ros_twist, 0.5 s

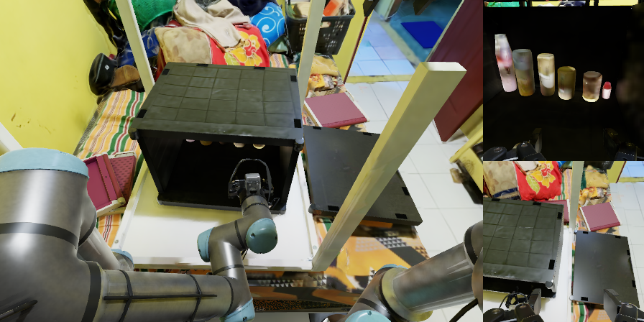R 389 -240 751, 45 -1 -89, 2 -100 2, 73. L 460 -39 185, 87 8 -49, 8 -100 -1, 72. Camera -27 -7 907, 62 -1 -79, -1 -100 1

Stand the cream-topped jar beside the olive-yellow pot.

finished: true
